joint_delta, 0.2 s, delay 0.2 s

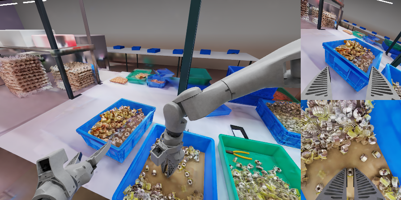R joints 33 -33 -122 -129 27 -43 48, 194 -45 33, -5 5 -100, 75 67 0, 19. L joints 141 -18 -10 -166 -18 31 -11, 212 261 165, 92 0 -38, 13 -94 32, 119. Base. Camera -119 26 594, 87 0 -50, 0 -100 0

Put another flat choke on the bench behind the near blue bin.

R556427538461526477563487 B500500500
